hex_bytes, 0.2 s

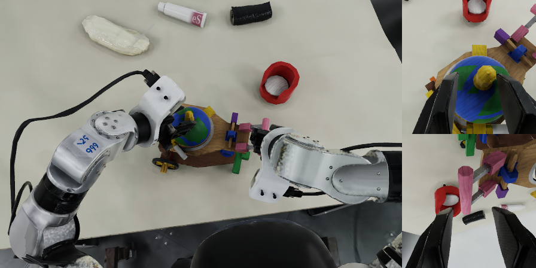R 118 490 191, -5 86 51, -96 -18 21, 36. L -27 488 232, 63 60 49, 62 -1 -78, 36. Camera 686, 0 93 37, 100 0 0

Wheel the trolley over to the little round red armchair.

8008008008008008009037FC8047FF7F57FE80E89F
